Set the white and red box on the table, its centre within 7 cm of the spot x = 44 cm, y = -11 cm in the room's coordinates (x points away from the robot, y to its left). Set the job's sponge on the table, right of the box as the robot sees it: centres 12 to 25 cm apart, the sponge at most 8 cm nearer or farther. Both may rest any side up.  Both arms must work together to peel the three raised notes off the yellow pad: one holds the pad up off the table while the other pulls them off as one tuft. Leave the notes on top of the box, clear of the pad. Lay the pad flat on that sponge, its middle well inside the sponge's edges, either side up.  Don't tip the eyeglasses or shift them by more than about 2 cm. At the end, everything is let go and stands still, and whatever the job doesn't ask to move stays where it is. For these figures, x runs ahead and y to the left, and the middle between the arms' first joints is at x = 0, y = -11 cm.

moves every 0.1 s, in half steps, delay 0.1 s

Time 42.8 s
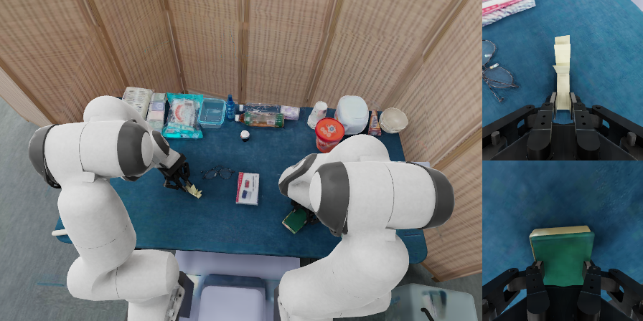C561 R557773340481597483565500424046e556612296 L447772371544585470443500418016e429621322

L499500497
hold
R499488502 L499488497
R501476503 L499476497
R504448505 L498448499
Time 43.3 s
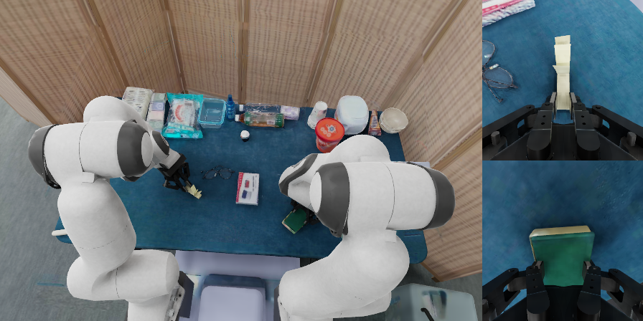C561 R557772339480596483565500424046e556612294 L447771371544585470443500418016e429621321

R507426504 L499424497
R509416505 L499414494
R508414503 L495412492
R507440497 L490436489
R506466494500502493500 L490462486
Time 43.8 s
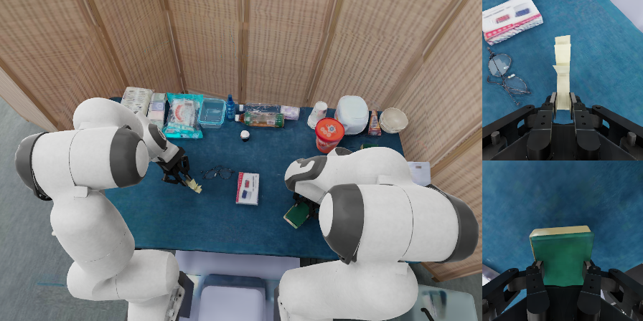C561 R557761341478596483566502424046e557609282 L449760373545585472444503417016e429616314

R505488491500502493500 L490484486493500503490
R506500490497502493500 L490498486492500502490
R507504493497502493500 L490502489492502502490
R508504495497502493500 L489500491492502502490
R506502499 L491500495
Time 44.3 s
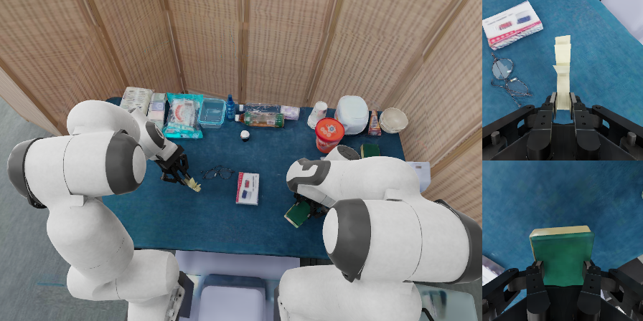C561 R557757341479596484565502424046e557608276 L448756371544585471444502417016e429614310

R504502500 L494500501
L499500506
L500500507
L502502508
L501502506
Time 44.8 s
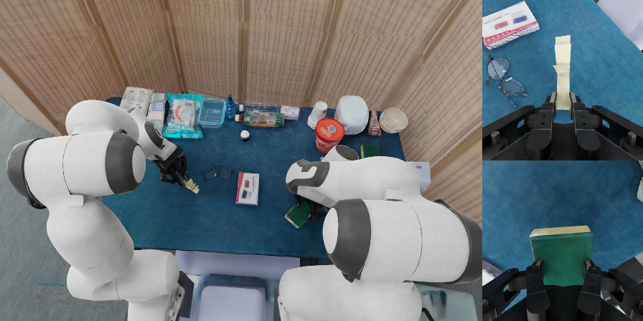C561 R558758340480597483565500424046e557608276 L447756370544585470443500418016e429614310

L502504504
L501506503
L502506501
hold
hold
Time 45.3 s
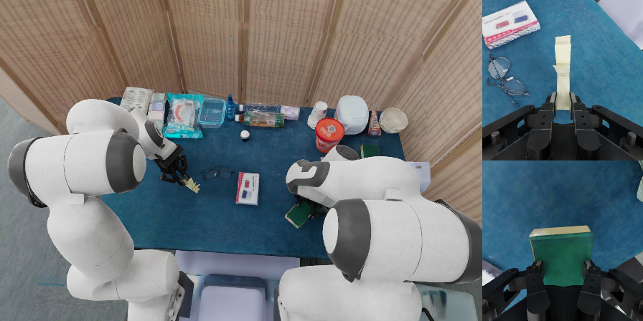C561 R558758340480597483565500424046e557608276 L447756371544584469443499418016e429615311

hold
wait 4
R497502508500508500500 L523486500502498501490
R497502517500518500500 L547474501
R493504531500532500500 L573466503502484501490
R488504542499544502500 L594460504503470499490
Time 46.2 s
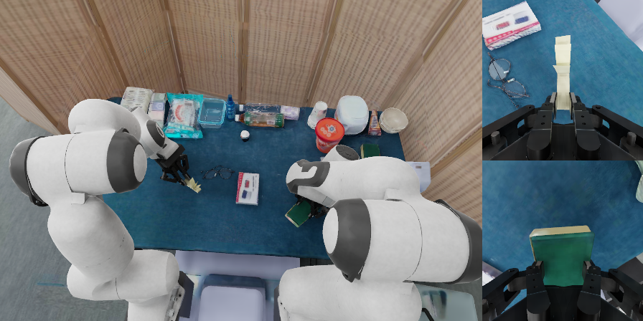C561 R558758341481597485561500421046e557608276 L450756371543584469444498417016e429615310

R487504539498536503500 L574466501504472498490
R484506544498540503500 L561476496504464500490
R482506552498546503500 L549486493506458501490
R479508557499554502500 L547492492505450503490
R477508561499556502500 L549494490505448503490
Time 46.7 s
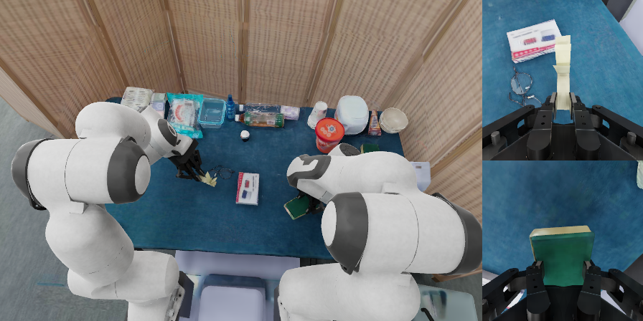C561 R558758348477597491536500407046e557608280 L465752373550584478462498408016e433613306

R477508561499558502500 L549494490505446503490
R475508562498558503500 L549492490505446503490
R475510562500558504500 L546492491504446505490
R475510562500558504500 L544492490504446505490
R475518562499558502500 L534492491504452505490
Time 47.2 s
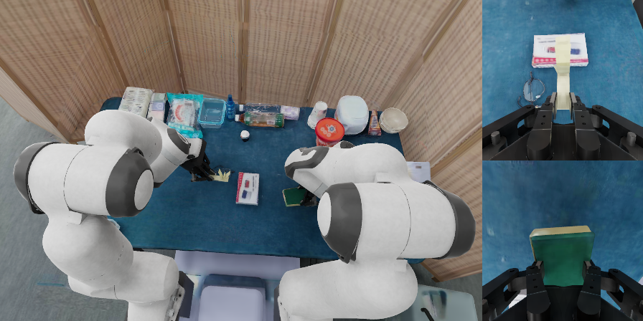C561 R557758356475597499505501400046e557609285 L474752374554584492489498401016e435611302

R475524562499558502500 L525492490504458505490
R475538555498550503500 L507494488504472505490
R476546546498538503500 L496494488504482505490
R479550538498530503500 L487494490502488504490
R483544532499522502500 L486494492502490504490
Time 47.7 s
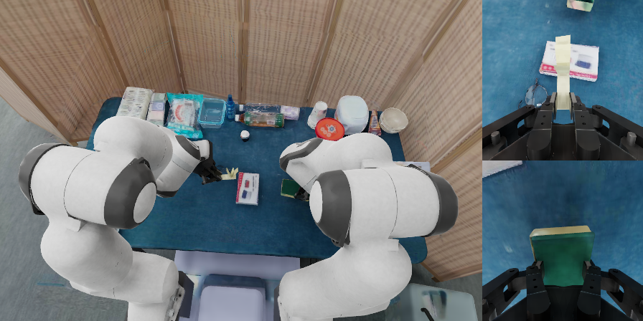C561 R555762364476597507474501403046e555611292 L480751374554584501506498400016e437610299

R483538524499514502500 L486496492504490505490
R483532520501506503500 L486496492504492505490
R484528518 L490496489503494502490
R485526517 L496494491
R485526517 L499496494
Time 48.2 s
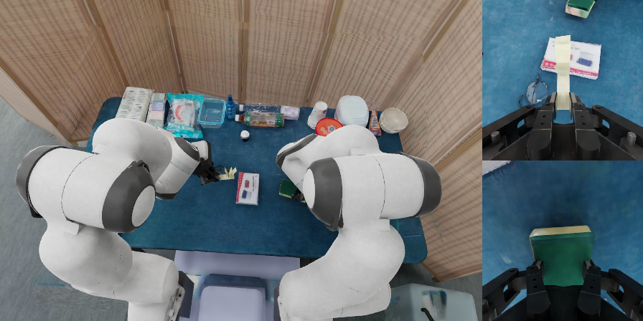C561 R555768366477597508467500406046e554614300 L479751373553585504510499400016e437610297

R486526515
R488522516
R489516514 L503502502
R489512514 L503504502
R489506514 L501504503
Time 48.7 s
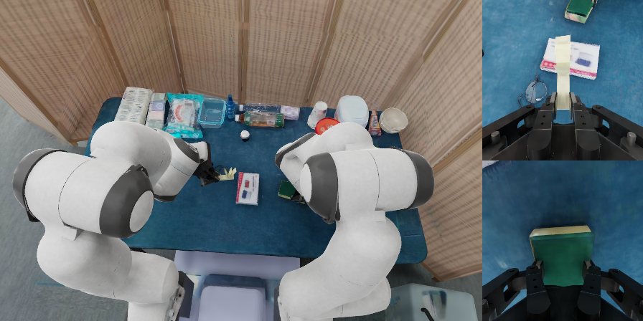C561 R554771366477597507467500406046e553616304 L479750372553585505510500401016e437610295

R489504514 L501504503
R489504514 L501504503
R489504514 L501504503
R490504513 L501504503
R495504509 L501504503
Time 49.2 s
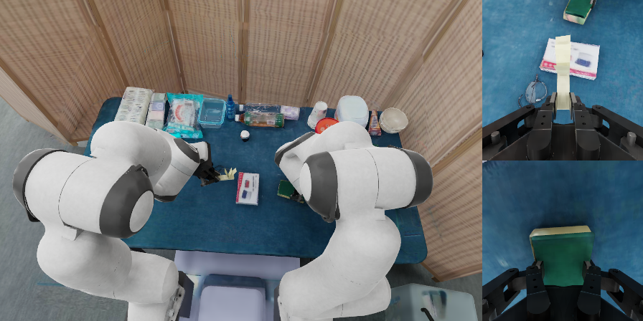C561 R553772367476597509467500405046e553616305 L479750372553585505510500401016e437610295

R498502503 L501504503
L501504503
L501502503
L500502504
L500500504
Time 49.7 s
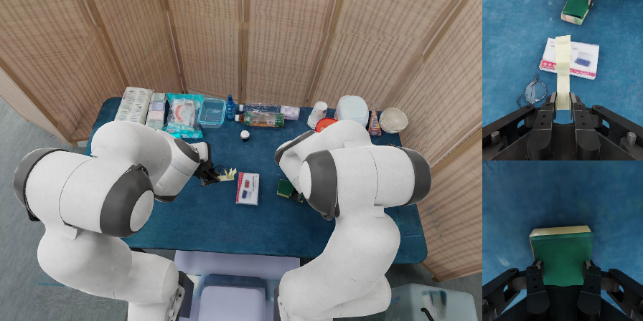C561 R553772368476597509467500405046e553617306 L479751372553585505510500400016e437610296

L501500506
L500498504
hold
R498498499500502500539
R498498499500502500539
R498498499500502500536
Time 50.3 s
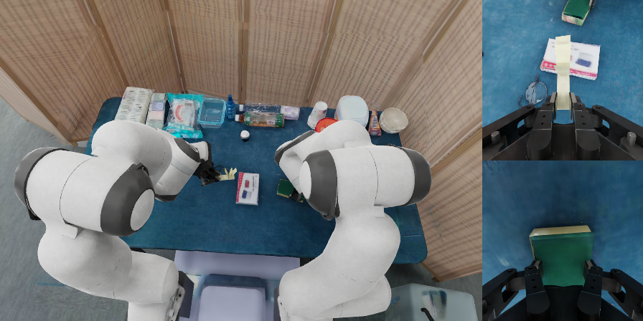C561 R553772368476597509467500406054e553617306 L479750373553585505510500400016e437610296

R498498499500500500527
R498498499500500500517
R500498500500500500508
hold
hold
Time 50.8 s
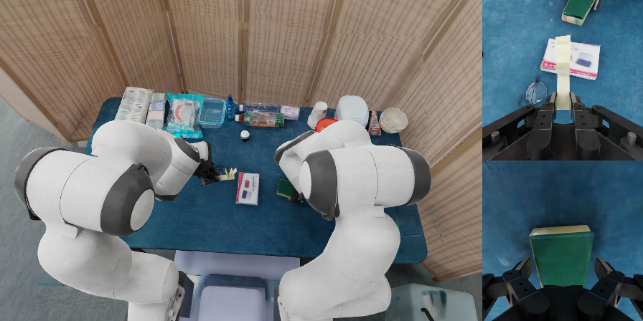C561 R553772368476597509467500406085e553616305 L479750373553585505510500400016e437610296

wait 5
R500470500
R501442498
R488404497494508501500
R474372493492514505500
R448376489487528506500
R430390487484538507500
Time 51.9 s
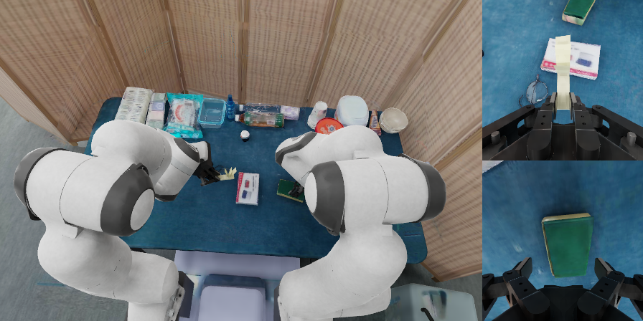C561 R552761371476597508463498407085e554613296 L479750373553585505510500400016e437610296

R421422484480544506500
R421450484477546507500
R423468488475546506489
R425476491475546506489
R426476499475546506489
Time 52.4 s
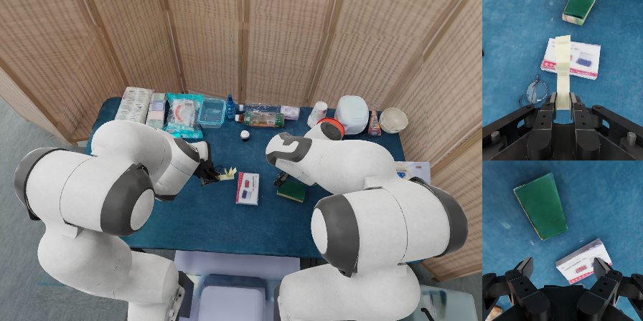C561 R537746370472596505439486422078e553608282 L479750373553585505510500401016e437610296

R426474506475546506500
R424472509474546508495
R424472509476546509500
R423472511476548509495
R421472510476548509500
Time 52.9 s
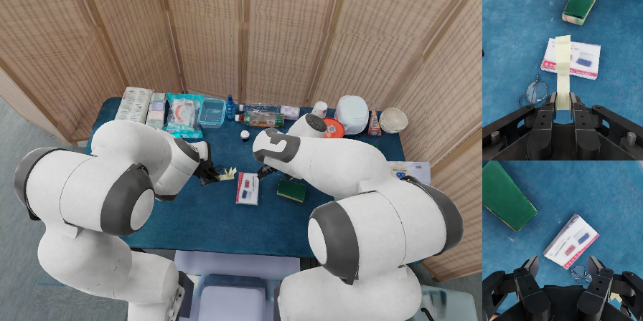C561 R524741371468595501420474445068e552608280 L479750373553585505510500401016e437610296

R417472509476548509493
R414472510475548510500
R412476509478546510495
R418480508479540508500
R428486507481534507500
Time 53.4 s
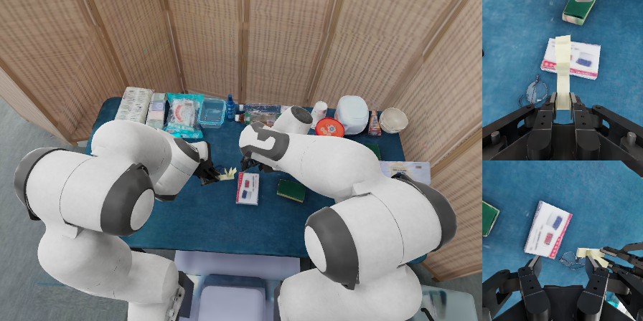C561 R509736373464593500410465474060e550608280 L479750373553585505510500401016e437610296

R445494506485524505500
R452500506488516504500
R458506503491510504500
R460510504493506503500
R463512503493504503500
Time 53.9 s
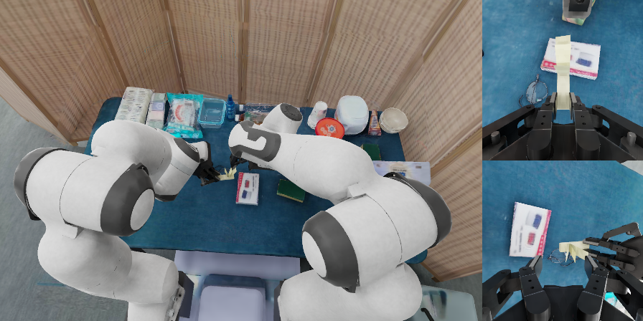C561 R501733373461592499409462487059e549608280 L479750373553585505510500400016e437610296

R466512505494504501500
R468510506494504501500
R470510507496504502500
R470510507
R477510507
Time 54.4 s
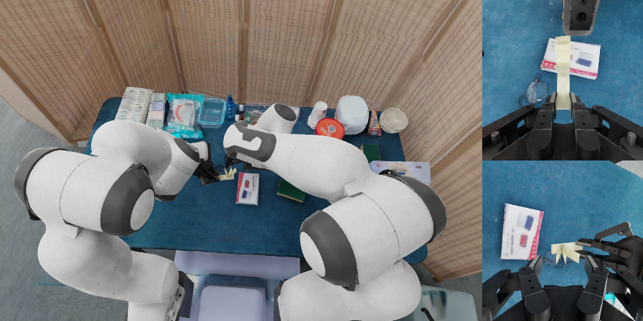C561 R496733372461592498409461489059e548608281 L479750373553585505510500400016e437610296

R481512507
R486512508
R488512509
R488512509
R489512510
R489510510
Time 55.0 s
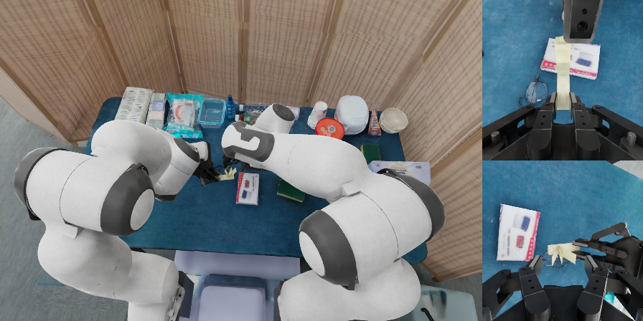C561 R495733372460592498409460489059e548609281 L479750373553585505510500400016e437610296

R493508507
R497504505
hold
hold
hold
